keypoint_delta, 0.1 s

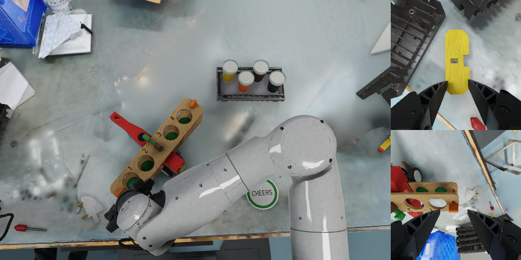R -189 837 124, -39 86 32, -63 0 -78, 59. L -620 994 92, -18 97 19, 73 0 68, 50. Camera 1026, 0 94 34, 100 0 0

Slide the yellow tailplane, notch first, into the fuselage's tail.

R500500500503500503497500496 L500492500468499471531499529
